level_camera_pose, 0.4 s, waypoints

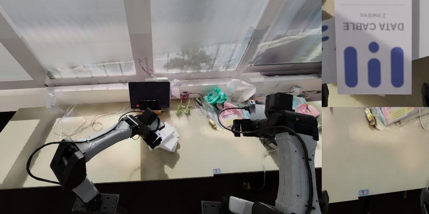R 362 520 314, 4 89 46, 100 -2 -5, 98. L -47 702 374, 29 92 25, 64 0 -77, 98. Camera 836, 0 76 65, 100 0 0
R591630328504589546600498495098 L488675344529592525564500423098

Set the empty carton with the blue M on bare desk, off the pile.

L488679343529592524564500423098
